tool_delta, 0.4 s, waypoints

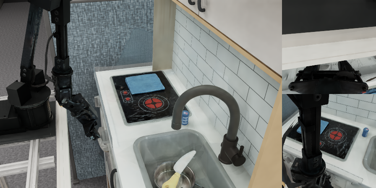R -132 530 628, 37 89 26, -25 -18 95, 40. Camera 553, 0 54 84, 100 0 0

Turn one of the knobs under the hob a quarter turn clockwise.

R496498503501498501501
